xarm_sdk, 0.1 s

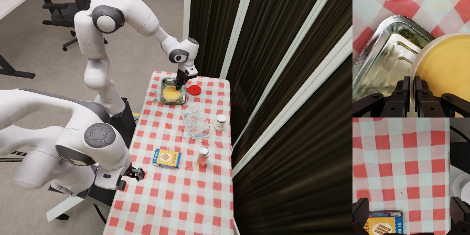R 333 -256 301, -1 -2 -100, -100 2 1, 85. L 417 410 104, -19 -20 -96, -67 -68 28, 5. Camera 554 -424 1023, -10 54 -83, 98 19 0
right.set_servo_cartesian([333.0, -256.4, 300.6, 179.6, -1.0, -91.0])
right.set_gripper_position(849)
left.set_servo_cartesian([416.6, 410.5, 103.8, 163.9, -0.3, -44.5])
left.set_gripper_position(49)

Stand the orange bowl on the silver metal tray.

left.set_servo_cartesian([418.8, 448.0, 87.6, 163.7, -0.3, -44.8])
left.set_gripper_position(0)
